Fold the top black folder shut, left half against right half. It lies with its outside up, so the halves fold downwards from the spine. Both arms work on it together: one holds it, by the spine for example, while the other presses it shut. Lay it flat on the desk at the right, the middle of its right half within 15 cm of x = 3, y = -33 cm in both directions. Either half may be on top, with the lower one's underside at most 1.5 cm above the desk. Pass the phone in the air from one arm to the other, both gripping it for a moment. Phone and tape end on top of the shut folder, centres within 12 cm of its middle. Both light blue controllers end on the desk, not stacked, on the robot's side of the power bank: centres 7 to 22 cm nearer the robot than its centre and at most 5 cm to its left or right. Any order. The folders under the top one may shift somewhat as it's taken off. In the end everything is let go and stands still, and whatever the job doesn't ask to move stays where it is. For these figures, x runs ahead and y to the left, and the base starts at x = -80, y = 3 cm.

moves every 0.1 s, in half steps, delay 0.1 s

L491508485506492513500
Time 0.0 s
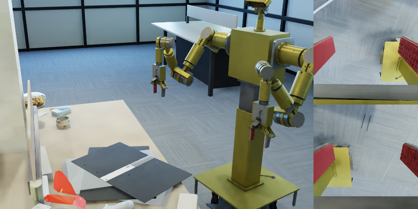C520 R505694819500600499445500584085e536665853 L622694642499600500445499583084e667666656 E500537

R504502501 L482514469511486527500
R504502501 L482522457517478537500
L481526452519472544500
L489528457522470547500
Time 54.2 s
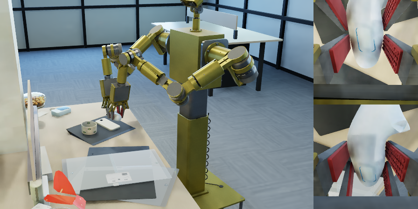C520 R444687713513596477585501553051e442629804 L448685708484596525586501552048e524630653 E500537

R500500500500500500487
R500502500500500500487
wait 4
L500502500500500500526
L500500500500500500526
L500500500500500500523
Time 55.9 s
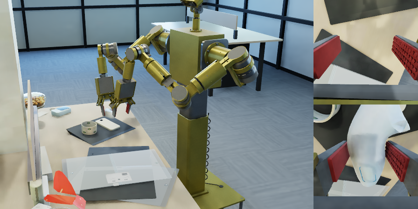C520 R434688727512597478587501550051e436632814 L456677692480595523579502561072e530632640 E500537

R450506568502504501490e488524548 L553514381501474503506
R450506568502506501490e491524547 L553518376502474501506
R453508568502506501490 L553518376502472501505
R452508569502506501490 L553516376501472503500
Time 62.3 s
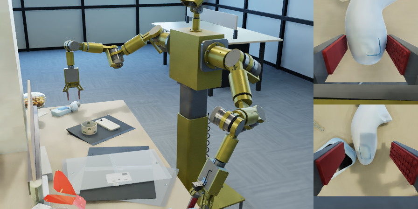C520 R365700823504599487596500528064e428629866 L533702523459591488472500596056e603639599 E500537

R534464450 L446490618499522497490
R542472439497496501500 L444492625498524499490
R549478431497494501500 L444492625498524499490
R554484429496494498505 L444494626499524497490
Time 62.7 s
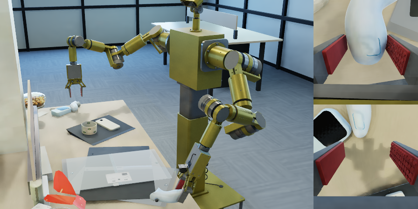C520 R373692811504599485595501530064e428630863 L521699548459591494488501599056e604648603 E500537

R554486425496494498505e506528460 L442492625499524497490
R555486423498494499506e507528454 L442490625499524497490
R557486419496494500505 L442490625499524497490e457528520
R556486421496492500505 L442490625498526499490e450526521
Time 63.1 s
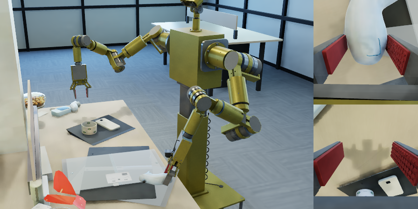C520 R385689795506598483594500534067e429635855 L510697574461592500506502600056e599654607 E500537

R555486423498494499500 L439488626498524499490
R556484421498494499500 L441490627499524497490
R558484422496494500500 L441488627498526499490
R557484424496494500505 L442488625498524499490
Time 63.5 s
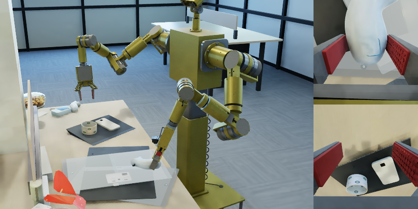C520 R397686779508598482593500537069e430637846 L497695601464593506524503597056e588657611 E500537

R555484423498494499505e513510434 L442488625499524497490
R556484421498494499505e515506431 L441488627499524497490
R560484418496494498500 L439486626498524499490e414502542
R557484424496494498500 L441488627498524499490e413500548
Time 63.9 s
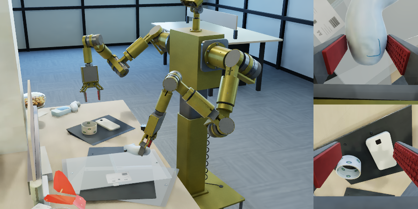C520 R409683762509598480591500541071e432638834 L485693628467594511540503591056e573657616 E500537

R555484423496494498500 L440488629499524497490
R555484423497494501505 L441488627499524497490
R558484422497494501505 L442486625498524499490
R558484422498494499506 L442486625498524499490
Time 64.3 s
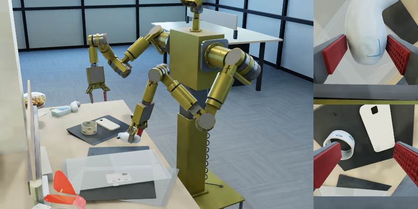C520 R420679747510597479590500545072e435637822 L473691655471595516556503583056e555655627 E500537

R557484424498494499500 L441486627499524497490
R557484424496494498505 L443488628499524497490
R557484424496494498500 L443488628499524497490
R557484424498494499500 L443488626499524497490
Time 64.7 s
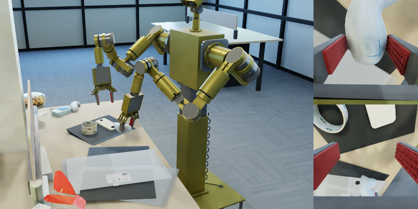C520 R432676730512597477588500548076e440633810 L461689681477595520570502572056e539648640 E500537

R557484424497494501500 L443486626498524499490
R543486441 L452488606498520499490
R531490460498496499500e497466485 L462490584501516498490e459436539
R515496481e488474501 L481494544500508500490e478456511
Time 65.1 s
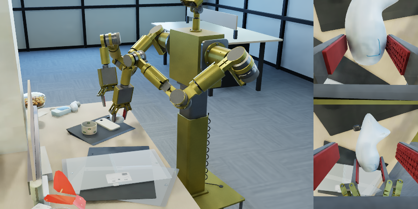C520 R442673716513596476586501551076e444628800 L450687706481596523580501560056e527638654 E500537

L494496506
hold
hold
hold
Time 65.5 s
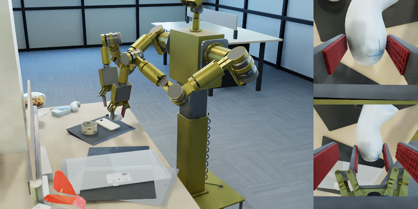C520 R443673715513596476586501552076e443626801 L449686709482596523582502558056e525633655 E500537

R502516501
R503530499500502500500
R503550499
R504564500e490524522
R504558502e488518523
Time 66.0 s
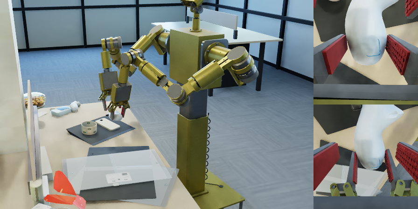C520 R443680715513596476586501550076e443630802 L449686709482596523582502558056e525633655 E500537

R497548505
R499526502500502500463
R502508501500500500463
R502500501500500500470
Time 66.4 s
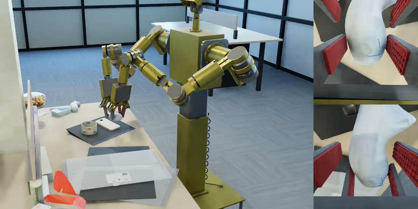C520 R443688715513596476587501550062e442633805 L449686709482596523582502558056e525633655 E500537

R500500500500500500486
R500500500500500500486
R500502500500500500486
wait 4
L500500500500500500526
L500500500500500500526
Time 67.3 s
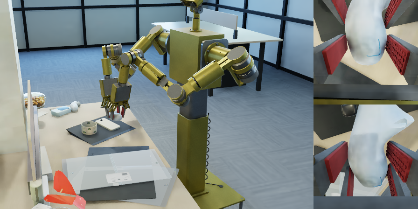C520 R443688715513596476587501550054e442633805 L449686709481596523582502558057e525633655 E500537

L500500500500500500523
L500500500500500500508e499492493
R484502530502502501490 L505478496e496480486
R467504562 L508456486
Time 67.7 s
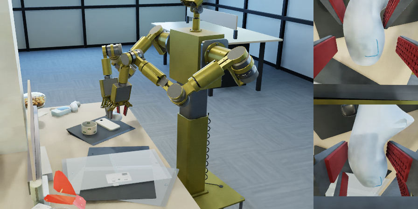C520 R443688716512596476587501550054e441633807 L449685709482596523582502558080e525632654 E500537

R447508594504504502490 L520452467
R437510616504506500490 L533458452
R431510624504508500490 L542470439
R431510624504508502490 L545478433
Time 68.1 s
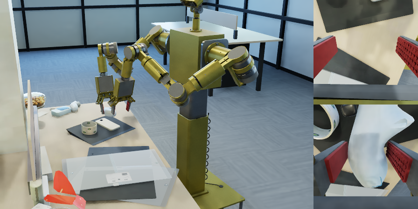C520 R432689736511597478588501547054e436638821 L454676701482596523582502558080e526630647 E500537

R432510622504508502490 L548486428
R433512625506508501490e491522588 L550492425
R433512625505508503490e498520585 L543496437e534510446
R435510622504508502490 L535498448
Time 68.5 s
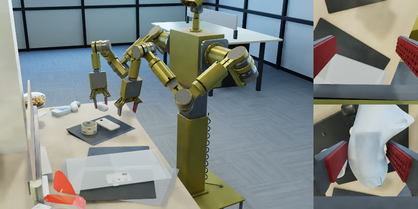C520 R418691762509598481590500543054e432641841 L464673686481596523582502558080e532633636 E500537

R434510623504506500490 L519500474
R433510625504506500490 L504500493
R433508625504508502490
R433508625504508502490e511502572
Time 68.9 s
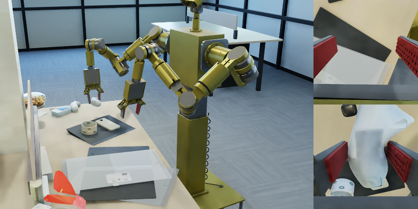C520 R404693788507598483592500540054e432641860 L468673680481596522581502558080e536634631 E500537

R433510625505508503490e514500562
R435512622504510500490
R440518611504508500490
R450526598504506502490
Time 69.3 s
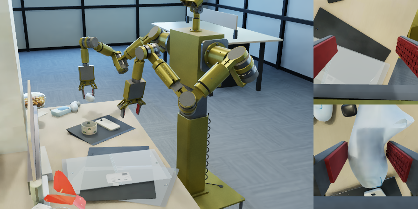C520 R390695814505599486594500535054e434640873 L468673681482596523581502558080e536634631 E500537

R463540573
R473550554503504499490
R487558532
R495562513
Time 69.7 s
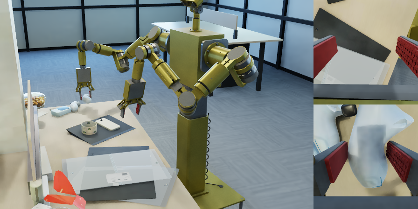C520 R383704828505599487594500533054e437640881 L468673681482596523581502558080e536634631 E500537

R501550503e514530494
R504536502e511526492
R503518499
R500506500
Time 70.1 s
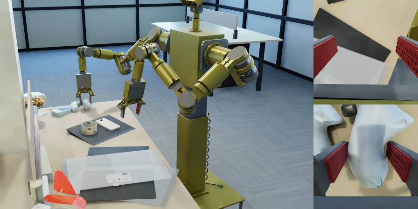C520 R383713829505599487595499532054e439644880 L468673681482596523581502558080e536634631 E500537

hold
hold
hold
hold
R502500501500500500514
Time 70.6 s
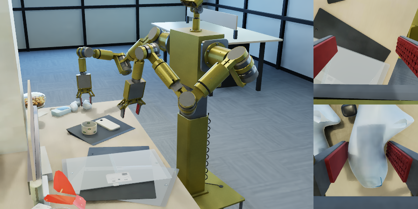C520 R383713829505599487595499532054e440645880 L468673681482596523581502558080e536634631 E500537

R501500498500500500514
R500480500500500500513
R502460501500500500506
R498430499499500502506
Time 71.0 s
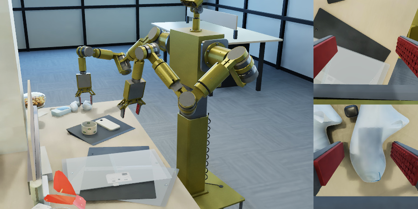C520 R383711829505599488595499532066e439643880 L468673681482596523581502558080e536634631 E500537

R498406499499500502506
R496404500500500500513
R496410498500500500511
R496448498499502502508
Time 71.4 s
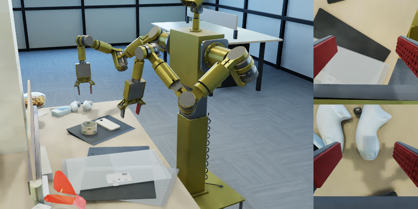C520 R383692829505599487595500532073e435637879 L468673681482596523581502558080e536634631 E500537

R498486499e499502493
Re501508494
hold
hold
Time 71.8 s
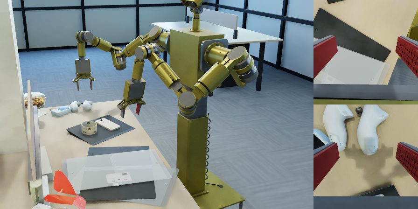C520 R383688829504599487595500531077e434635878 L468673681482596523581502558080e536634631 E500537

hold
hold
hold
hold
